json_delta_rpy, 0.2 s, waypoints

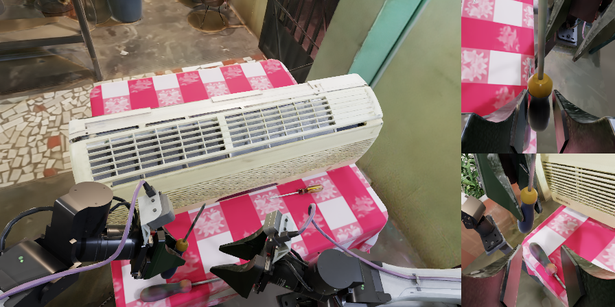R 109 -60 224, 53 85 -3, 80 -51 -32, 46. L 136 20 225, -3 -92 -39, -95 -9 29, 29. Camera -20 15 777, 54 -22 -81, -23 -97 11

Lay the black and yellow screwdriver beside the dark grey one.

{"right": {"position": {"x": 21.1, "y": -24.1, "z": -16.6}, "rotation": {"roll": -4.8, "pitch": 9.3, "yaw": -10.8}, "grip": 0.45}, "left": {"position": {"x": 3.4, "y": 13.1, "z": -30.7}, "rotation": {"roll": 14.9, "pitch": -2.1, "yaw": -2.4}, "grip": 0.00}}
